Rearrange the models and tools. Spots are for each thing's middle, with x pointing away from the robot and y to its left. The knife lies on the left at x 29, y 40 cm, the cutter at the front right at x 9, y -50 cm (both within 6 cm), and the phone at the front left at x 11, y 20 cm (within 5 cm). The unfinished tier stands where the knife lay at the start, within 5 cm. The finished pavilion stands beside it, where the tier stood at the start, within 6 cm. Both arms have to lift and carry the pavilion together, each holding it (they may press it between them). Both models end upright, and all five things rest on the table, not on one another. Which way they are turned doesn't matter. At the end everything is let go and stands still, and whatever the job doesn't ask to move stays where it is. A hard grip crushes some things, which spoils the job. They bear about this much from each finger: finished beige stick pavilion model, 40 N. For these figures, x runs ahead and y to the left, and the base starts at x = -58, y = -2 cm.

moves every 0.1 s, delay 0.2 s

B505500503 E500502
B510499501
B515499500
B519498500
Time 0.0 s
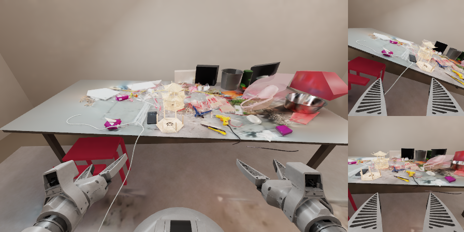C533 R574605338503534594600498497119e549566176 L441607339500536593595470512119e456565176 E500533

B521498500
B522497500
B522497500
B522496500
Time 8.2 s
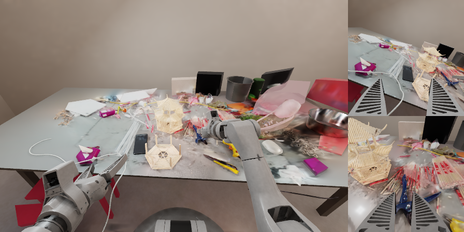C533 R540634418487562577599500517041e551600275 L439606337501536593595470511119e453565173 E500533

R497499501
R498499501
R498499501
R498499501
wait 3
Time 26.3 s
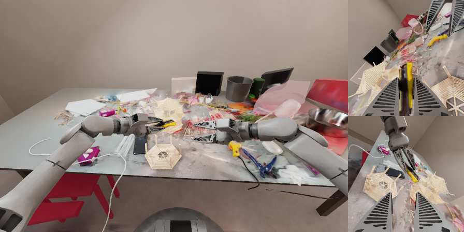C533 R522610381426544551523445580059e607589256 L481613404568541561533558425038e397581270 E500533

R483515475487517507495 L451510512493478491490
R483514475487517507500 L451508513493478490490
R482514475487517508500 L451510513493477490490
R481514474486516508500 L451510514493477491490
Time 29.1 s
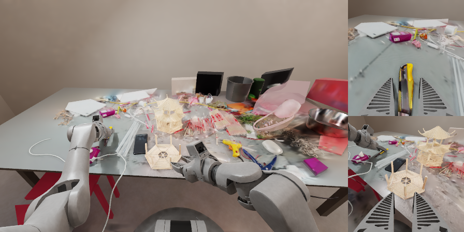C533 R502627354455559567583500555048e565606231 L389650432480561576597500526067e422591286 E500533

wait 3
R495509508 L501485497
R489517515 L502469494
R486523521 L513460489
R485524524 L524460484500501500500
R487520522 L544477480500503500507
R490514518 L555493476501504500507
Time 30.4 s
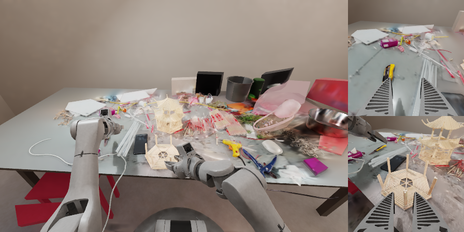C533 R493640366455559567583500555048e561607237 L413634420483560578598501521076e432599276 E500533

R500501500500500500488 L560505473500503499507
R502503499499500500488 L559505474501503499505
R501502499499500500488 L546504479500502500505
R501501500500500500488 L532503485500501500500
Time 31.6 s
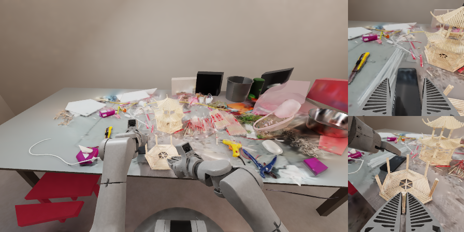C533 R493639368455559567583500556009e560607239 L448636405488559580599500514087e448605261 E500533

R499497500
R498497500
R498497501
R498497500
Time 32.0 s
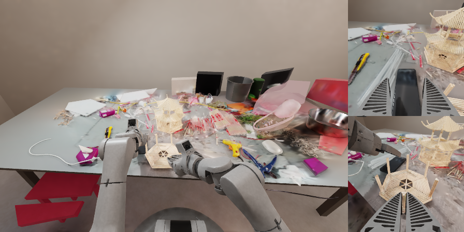C533 R493638368455559567583500555009e560607240 L448635405488559580599500514087e448605261 E500533

R499498500
R499499500
hold
hold
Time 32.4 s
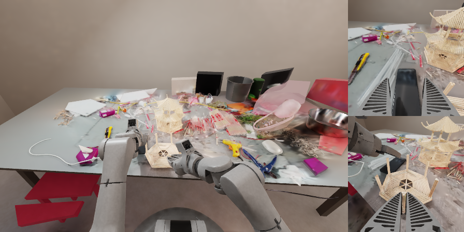C533 R493637368455559567583500555009e560607240 L448635405488559580599500514087e448605261 E500533

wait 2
R515500497
R531500495500501500500
R548502492
R553502489500501500500
R557502488500502500500
R555503486
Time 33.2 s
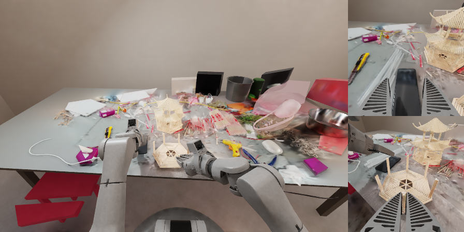C533 R507636367456559568584500554009e567606236 L448635405489559580599500514088e448605261 E500533

R554503486500501499500
R554503487
R553503486499501500500
R554504487
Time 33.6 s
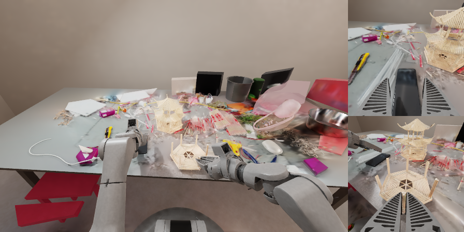C533 R530636363458558570586500552009e578603226 L448635405489559580599500514088e448605261 E500533

R555505487499501500500
R555505487499502499500
R542511488
R529517491
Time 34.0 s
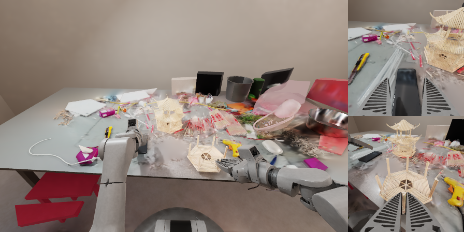C533 R552635359459558571587500550009e586599218 L448635405489559580599500514088e448605261 E500533

R515515495
R506511497
R502506498500500500535
R501504498500500500535
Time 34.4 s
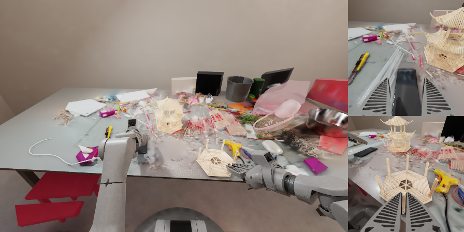C533 R562640356460558571587500549009e588596214 L448635405489559580599500514088e448605261 E500533

R500504498500500500522
R501504498
R501504498
R501503498
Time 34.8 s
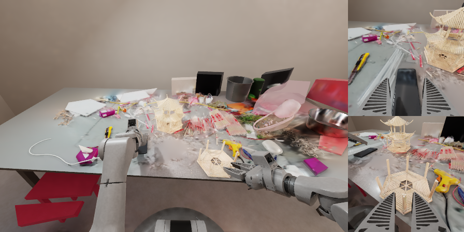C533 R562640356460558571587500549042e588596213 L448635405489559580599500514088e448605261 E500533

R500502499
hold
hold
hold
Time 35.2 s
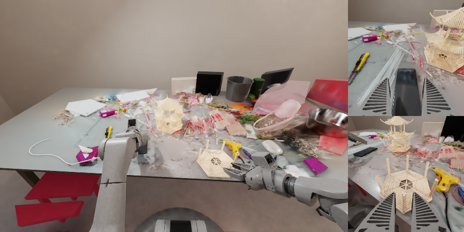C533 R562641356460558571587500549042e588595212 L448635405489559580599500514088e448605262 E500533

hold
R506490490 L499512511500501500500
R512479480 L497523521
R513464477 L495528527500501500500
R509455478 L496527529501502500500
R492451491501497502500 L497521524
R476452501503494504500 L498514518
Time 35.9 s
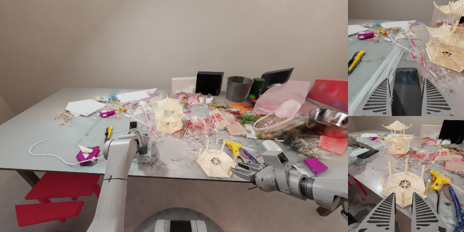C533 R568628348460558571587500549042e590593209 L447646414490559580599500512088e446604265 E500533

R457466515507490506508 L499507512e491497509
R443484524510487508509 L499504508e491498506
R437493527511486510510 L498503503500500500495
R441494529511487509507 L500503500499500500495
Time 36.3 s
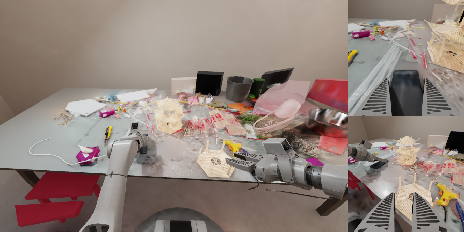C533 R554616350449551569581503558047e592594214 L447650419490558581599500512088e443603269 E500533

R440494529511487509509 L501503499499500500489
R441493530511487509506 L500501500500500500489
R443492530511487509508 L500501501500500500489
R444491531511487509506 L501501501500500500489
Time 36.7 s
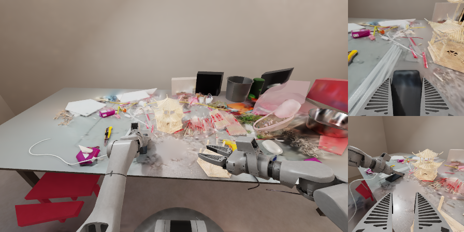C533 R528617360430534562567504574058e588599224 L447650419490559580599500512076e442603269 E500533

R456491527509490508507 L501501500500500500495
R469490522507494506500 L500500500500500500495
R485492513504497503500 L500500500500500500495e495500500
R496494507 L500500500500500500505e495500500
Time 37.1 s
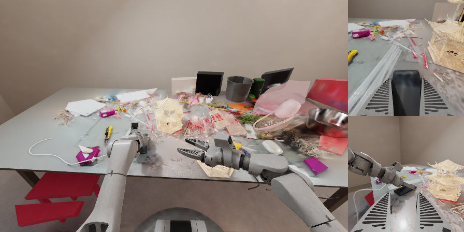C533 R507616369417518553554502584066e583604238 L447650419490559580599500512074e442603269 E500533

R501496504 L500493500
R500497502 L500484500
R500497502 L500486501
R500497501 L499491502
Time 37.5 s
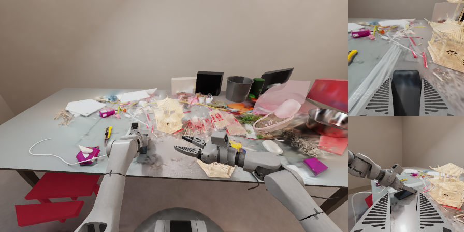C533 R504615371416516552552501585067e581604242 L447650419491559580599500512074e442603270 E500533

R500498501 L499496501
L500496501
L500497501
L499497501
L500497501
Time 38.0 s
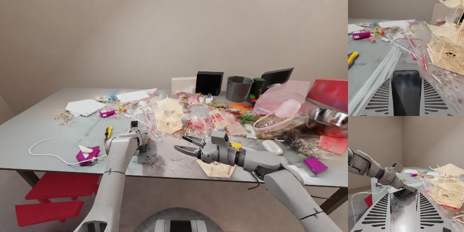C533 R504614372416516552552500585067e581604242 L447647419490559580599500512074e442603270 E500533

L500498501
hold
hold
hold
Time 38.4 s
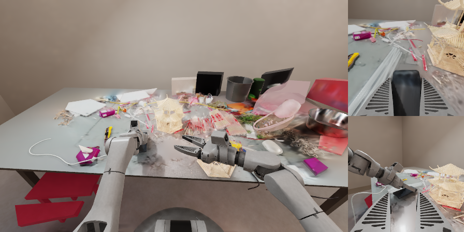C533 R504614372416516552552500585067e581604242 L447647419490559580599500512074e440603269 E500533

L501500490500505500500
L502500479500510500500
L500503463499515501500
L500505453499519501500
L497506450499520501500
L496506450499520502500
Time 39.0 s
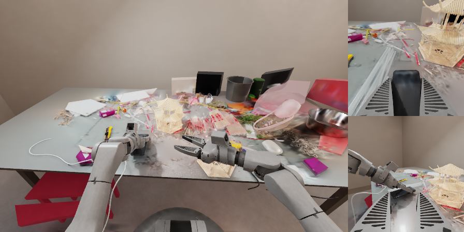C533 R504614372416516552552500585067e581604242 L449645408508558581600499491074e428603260 E500533

L497510465500514502500
L497515478500508502500
L499513490499503500500
L497510496
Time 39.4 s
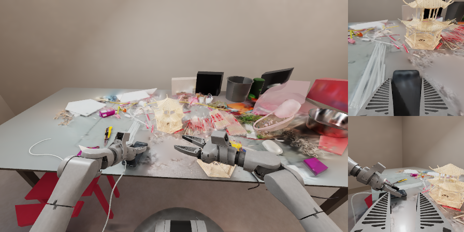C533 R504614372416516552552500585067e581604242 L449648394524558578596500471074e414599248 E500533

L499505499500500500514
L500502499500500500511
L500503498500500500506
L499503498
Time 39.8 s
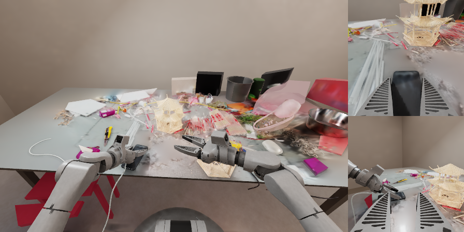C533 R504614372416516552552500585067e581604242 L448650394524558578596500470081e413599246 E500533

L499503498
L499503498
L499502499
hold
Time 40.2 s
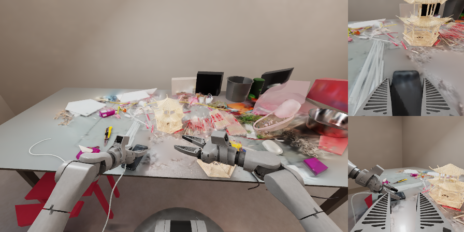C533 R504614372416516552552500585067e581604242 L448650393524558578596500470084e413599246 E500533

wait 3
L499486497
L498471495
L498459490502504498500
L496454488504508497500
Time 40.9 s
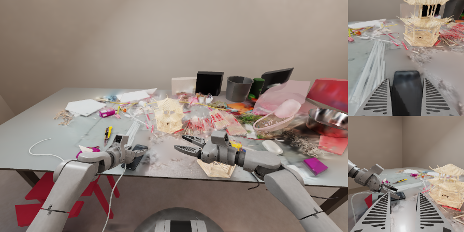C533 R504614372416516552552500585067e581604242 L447645392523559578596500471084e411597244 E500533

L493465485506513496500
L493476484507517494500
L490484484508519494495
L490485484509519494495
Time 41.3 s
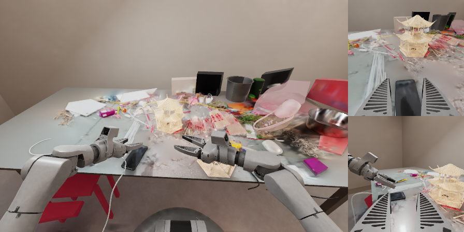C533 R504614372416516552552500585067e581604242 L445629387541549577589496455084e403592240 E500533

L489485484510519494493
L488484485510519493500
L487483487509518493495
L486481491510517493500
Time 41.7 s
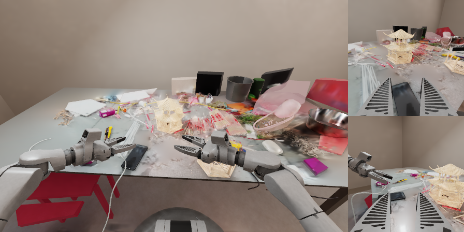C533 R504614372416516552552500585067e581604242 L442624381563536569575495434075e396586238 E500533

L488481493510516494500
L489481494509514494500e485481537
L491482497507510496500e481473532
L487488499505507499500
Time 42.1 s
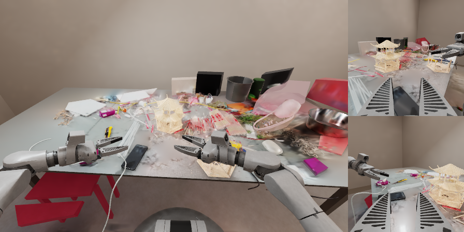C533 R504614372416516552552500585067e581604242 L439618375583519552553497416071e391581249 E500533

L492492501503504500500
L492494504e493487509
L499496502e497494504
L498498501
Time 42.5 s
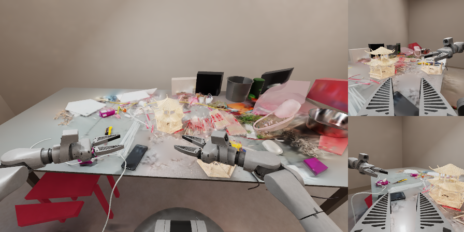C533 R504614372416516552552500585067e581604242 L436615374587516547548500412071e387573257 E500533

L499498501
L500498501
hold
B506500497
B511502493
B515505490
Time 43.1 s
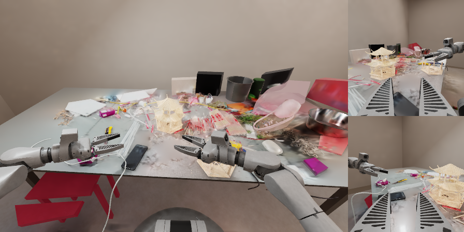C533 R504614372416516552552500585067e581604243 L436614375587516548548500412071e386572259 E500533

B518507489
B520509488
B520510488
B520510488
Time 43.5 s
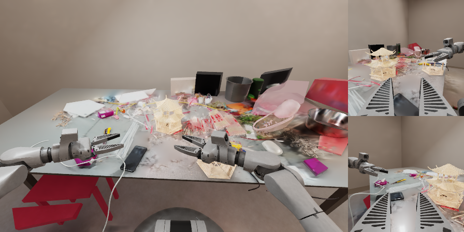C533 R505616374416516551552500585067e582606245 L437616377586516548548501412071e387574260 E500533

B520510488
B520511488
B520511488
B520511488
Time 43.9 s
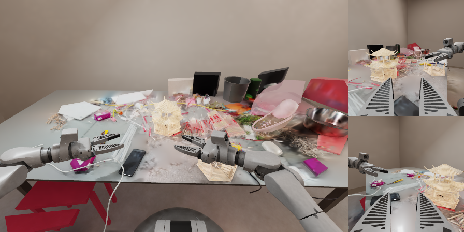C533 R502618373416516552553500585067e578608244 L434618376587516547548500412071e384576260 E500533

B520511488
B520511488
B520511488
B520511488
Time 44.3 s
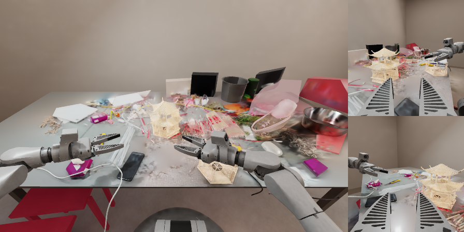C533 R505614372415516550550500586067e584604244 L436614373585516549550500413071e389572256 E500533

B520511488
B520511488
B520511488
B520511488
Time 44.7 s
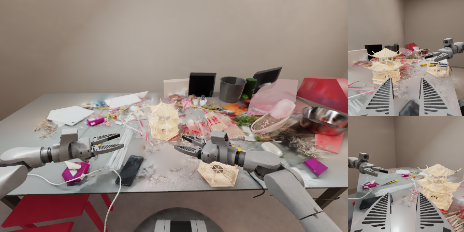C532 R506615371415515551551500586067e583605243 L437615374586516548549500413071e388573256 E500533

B520511488
B520511488
B520511488
B520511488
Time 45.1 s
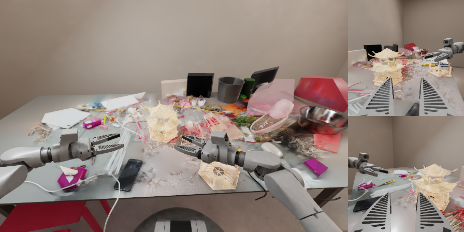C533 R504614374415515551552500585067e581604245 L436614377586516548548500413071e386572260 E500533

B520511488
B520511488
B520511488
B520511488
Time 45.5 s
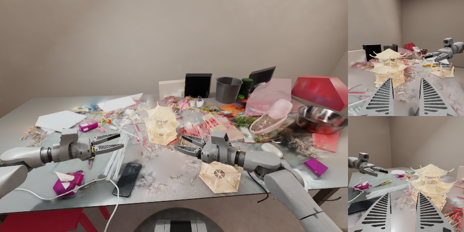C533 R506614375416515552553500585067e582604245 L438614378587516547548500412071e387571261 E500533

B520511488
B520511487
B520511488
B520511487
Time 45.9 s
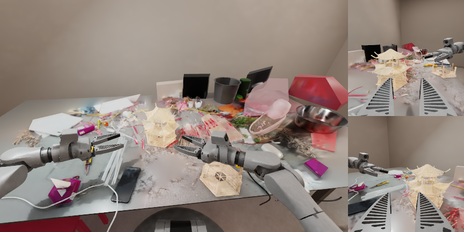C533 R504615373415515551552500586067e582605245 L436615376586516548549500413071e387573259 E500533

B520511488
B520511488
B519511488
B519511488
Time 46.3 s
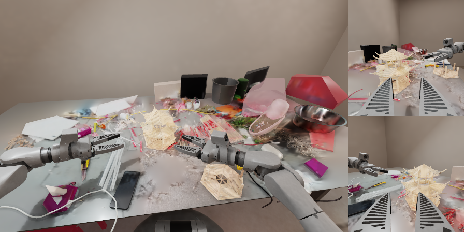C533 R504619372416515552552500585067e581609243 L436619375587516547548500412071e386577259 E500533

B519511488
B520511488
B520511487
B520511487
